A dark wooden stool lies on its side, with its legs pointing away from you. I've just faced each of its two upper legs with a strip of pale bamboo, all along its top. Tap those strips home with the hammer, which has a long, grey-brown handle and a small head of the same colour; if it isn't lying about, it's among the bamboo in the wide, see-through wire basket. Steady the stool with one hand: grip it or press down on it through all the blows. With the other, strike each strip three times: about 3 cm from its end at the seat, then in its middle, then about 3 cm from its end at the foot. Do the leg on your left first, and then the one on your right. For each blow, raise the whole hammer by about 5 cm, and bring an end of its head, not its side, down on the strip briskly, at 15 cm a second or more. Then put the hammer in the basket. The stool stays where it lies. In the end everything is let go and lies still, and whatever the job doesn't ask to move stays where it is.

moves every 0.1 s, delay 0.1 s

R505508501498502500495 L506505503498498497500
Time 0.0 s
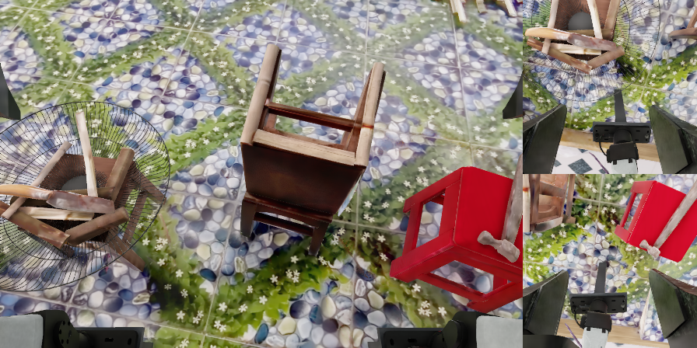C562 R591580312498587549600500505087 L409585316500589545600499502087

R511516501496505501500 L511509506497496493500
R521532501492509501492 L521518511493492487500
R530543501489513502495 L531526515490488481500
R538556499486517502492 L544533519486484475500
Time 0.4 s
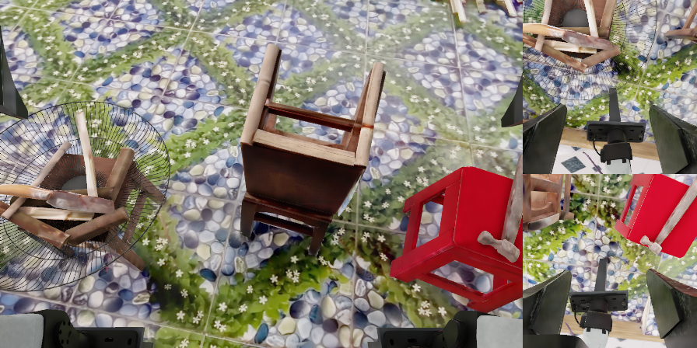C562 R595588311499591542600502499079 L412589317504591540599493508087

R544564497485519502494 L552536521484481471500
R549568492485520502492 L557536522482478470500
R551567490486521501495 L559535522480477469500
R553564488488520500492 L560533522477476470500
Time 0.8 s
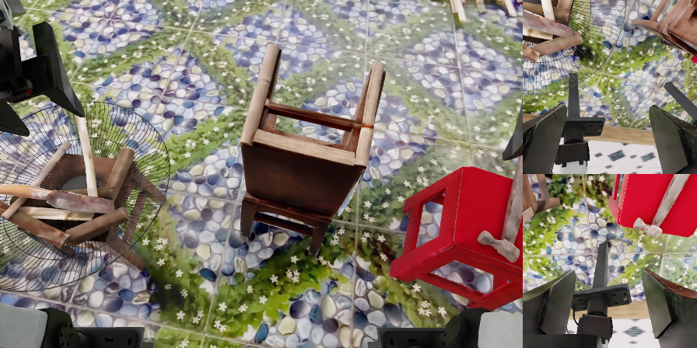C562 R608609308502597524598504479070 L427602323521594525592472528087

R554563488489518500494 L560532522475476470500
R553565486490516499491 L560532521473476471500
R552567486491514499494 L559531520472476472500
R541564487493509498492 L558531519470477473500
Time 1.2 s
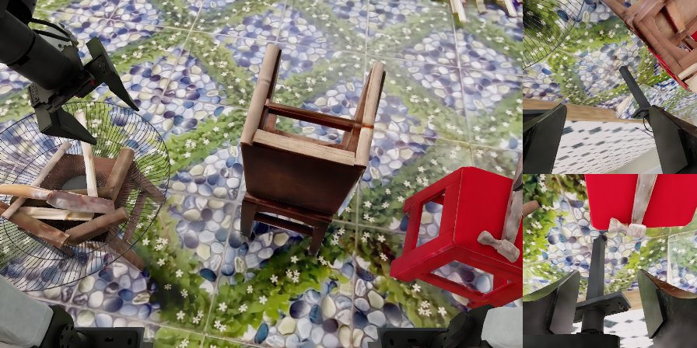C562 R623630303503599511592502460059 L444614330540591509574462555087

R533559490495506498495 L557531518468477473500
R522548494497503498500 L557532517467478474500
R515541496498502498500 L556530517466478475500
R509530497 L558532515465478477500
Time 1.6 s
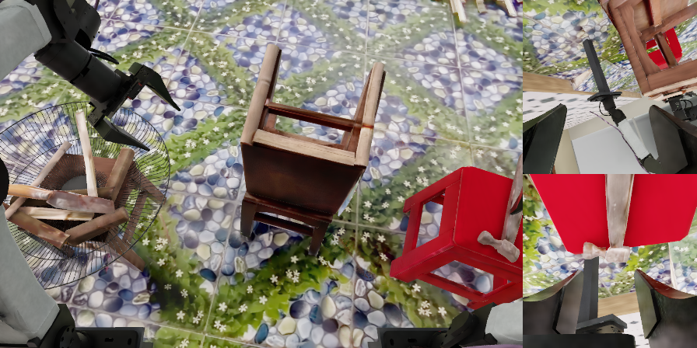C562 R631647302504600507589499455055 L459627336558581494553468578087

R506522496 L560533514464479477500
R504512495 L558531509467481480500
R503508494 L556529505469483482500
R501506492497500501500 L548520500475487486500
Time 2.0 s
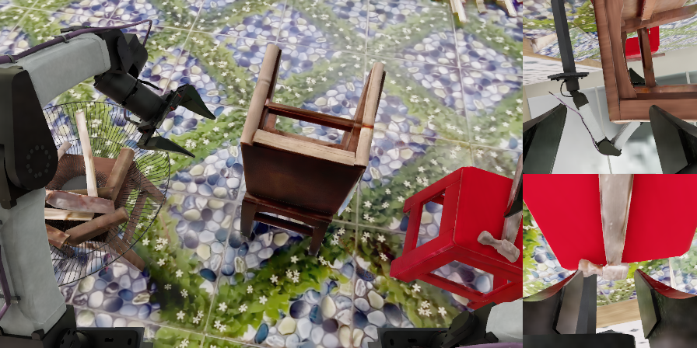C562 R632651303507599509589498455055 L477639339571568483535486593087

R499506491496501502500 L542515497480490489500
R498506490496501502500 L531507496486493492500
R498506489496501502500 L523504495489494493500
R498505490496501502500 L514501496491496494500
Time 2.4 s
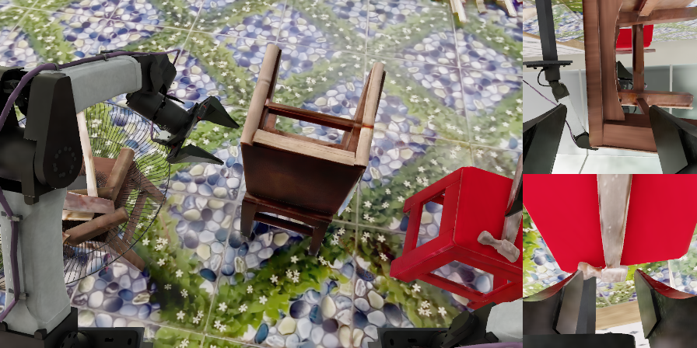C562 R632652302507599508589498455055 L487644339576562481529494596087

R499503493497500501500 L508500496491497495500
R499501497 L506497496492498496500
R498500498 L505497495492498496500
R498500498 L505497495492499496500
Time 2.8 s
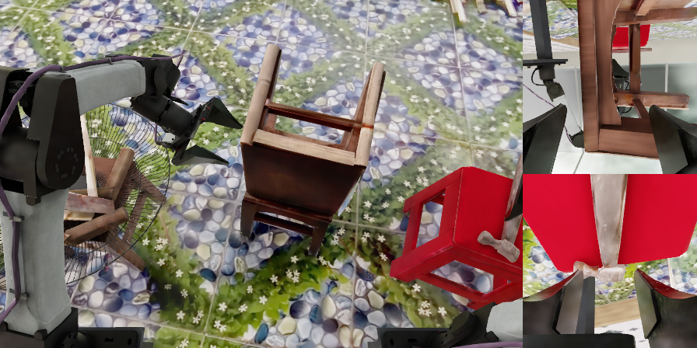C562 R633652301506600506589497455055 L488644339577561482527494596087

R498499498 L505497494493499496500
R498500498 L504499494493499497500
R498500499 L503499495494499498500
R498500499 L501500495495500499500
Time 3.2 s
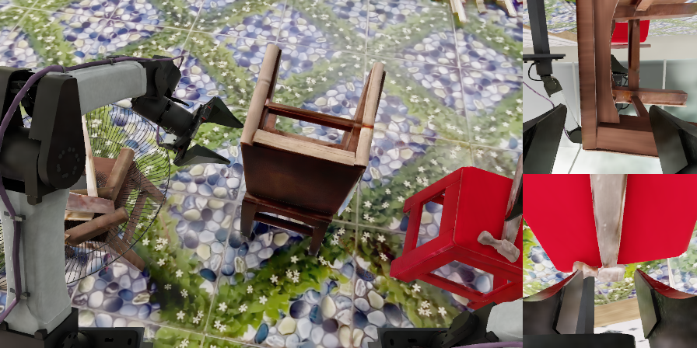C562 R633652301506600506589497455055 L489643339579558481526496597087

R498500499 L500501496496500500500
R498500499 L499501496
L499499498
hold
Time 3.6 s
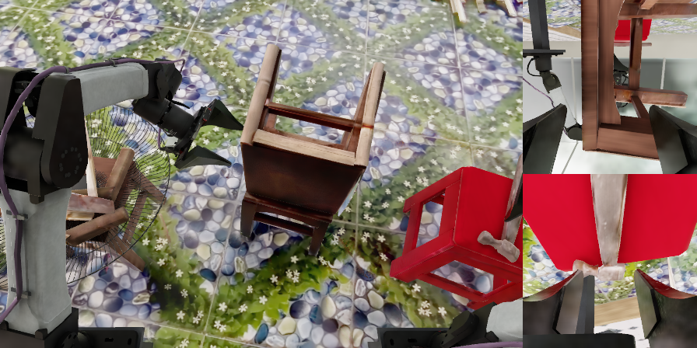C562 R632652301506600506589497455055 L489644338580557479525500597087

hold
hold
hold
hold
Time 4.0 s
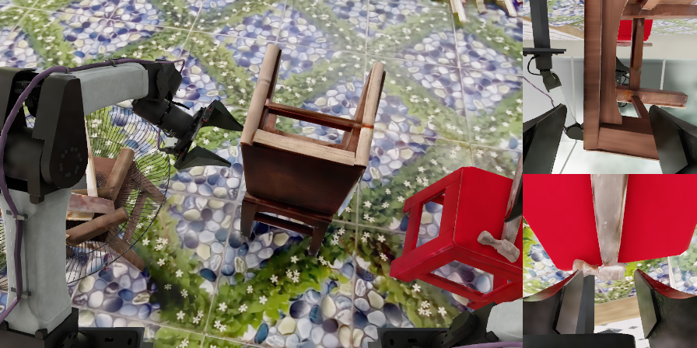C562 R632652300506600506589497455055 L489643338579557479525501597087

R500510499 L510506498
R499520498500500501500 L520513494
R500528498 L527519492
R504531502501501499500 L529521493503500499500
R508526506503501498500 L524517500505499499500
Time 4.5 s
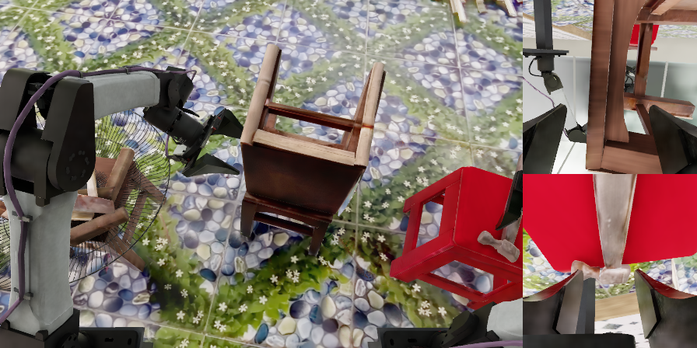C562 R629659297502600501589499455055 L496648332578557475528505596087

R510521509504501496500 L519515505506498498500
R509517507504500497500 L514512507505498498500
R508513507504500497500 L512512506505498498500
R508509507503500497500 L509510506504498499500
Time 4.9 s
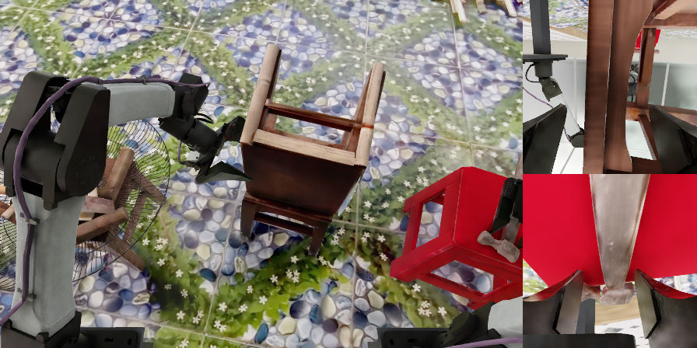C562 R630665298503600502589498455055 L501651332579557476527502596087

R508507507503501497500 L506509504503499499500
R508505506503501498500 L503507505503499499500
R507505506503500498500 L502507505503499499500
R507505506503500498460 L502506505504499499460
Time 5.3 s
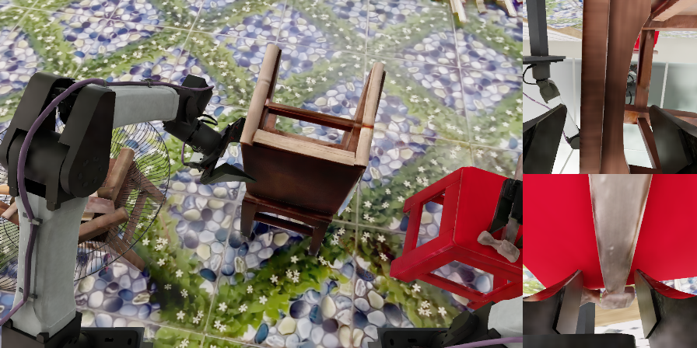C562 R630665298503600502589498455055 L502652332579557477526503596087

R507505506503501498460 L501505504504499499460
R507505505502500498461 L501505503503500499460
R506505505502500498479 L500504502502500500460
R506505505502500498479 L500504502502500500460
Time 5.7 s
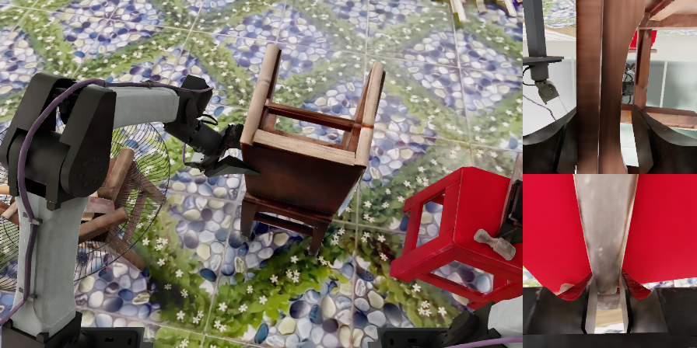C562 R630665298503600502589498455022 L502652333579557478526501597050

R506505505502500498479 L500503501501500500460
R506505505 L500503501
R506505505 L500503501
R506505505 L500503501
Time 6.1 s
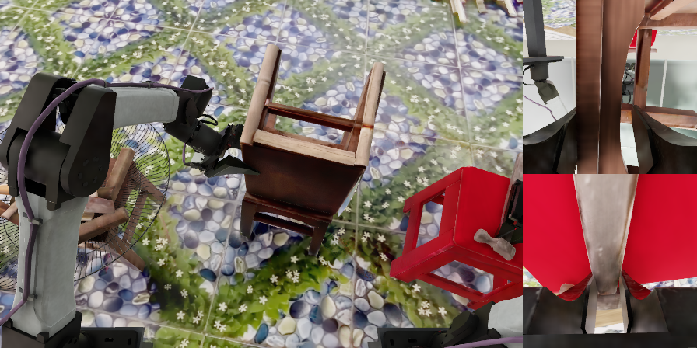C562 R630665298503600502589498455022 L503652333580556478526501597049

R506505505 L500503501
R506505505 L500503501
R506505505 L500503501
R506505505 L500503501
R505505505 L500503501
R506505505 L500503501
R506505505 L499503501
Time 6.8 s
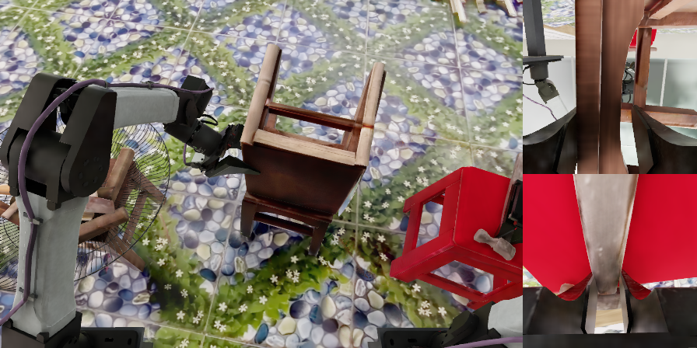C562 R630665298503600502589498455022 L503652333580556478526500597049

R506505505 L499503501
R506505505 L499503501
R506505505 L499503500
R506492505 L499503501
R506479505 L500503501
R506461507503500498490 L499503501
R506442510504499498490 L499503500
R504423524511491496490 L499503500
R500409537518484494490 L499503501
R491406547523476493490 L499503501
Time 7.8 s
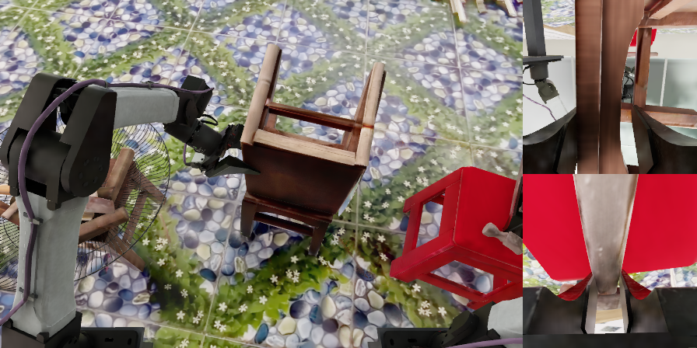C562 R633654301505600506591498458022 L503652333580556478526500597049

R482411553525470493490 L499503501
R473423554525466494490 L499503501
R470430553526466493490 L499503500
R469432553527466492490 L500503500
